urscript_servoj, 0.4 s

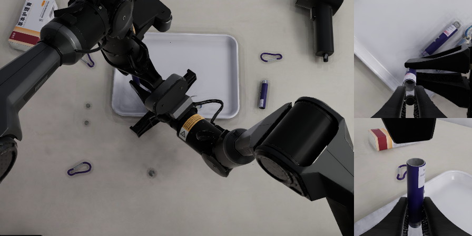R joints 48 133 -48 2 -63 -1, 342 76 56, 66 72 -23, 74 -67 0, 12. L joints -31 112 -86 -4 62 15, 346 84 130, 10 -10 -99, -70 -71 0, 7. Camera -6 11 856, 33 -1 -94, 1 -100 1
servoj([0.8431, 2.3151, -0.8389, 0.0365, -1.1082, -0.0242]) # right
rq_move(225) # right
servoj([-0.5433, 1.9484, -1.4931, -0.0616, 1.0847, 0.2531]) # left
rq_move(238) # left

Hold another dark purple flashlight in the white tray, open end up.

rq_move(238) # right
servoj([-0.5452, 1.9699, -1.4962, -0.0588, 1.0683, 0.2536]) # left
rq_move(249) # left
